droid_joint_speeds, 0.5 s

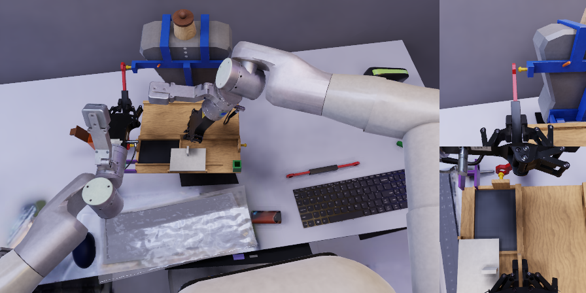R joints 86 24 -99 -78 64 44 32, 469 36 136, 5 50 -87, 97 -22 -6, 5. L joints -41 56 70 -107 -65 -5 36, 562 175 187, 96 -21 -17, -21 -98 1, 14. Camera 124 29 848, 38 -9 -92, -22 -98 0

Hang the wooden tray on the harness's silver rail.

[0.00, 0.00, 0.00, 0.00, 0.00, 0.00, 0.00, 1.00, 0.01, -0.02, 0.01, -0.01, 0.03, -0.01, 0.01, 1.00]
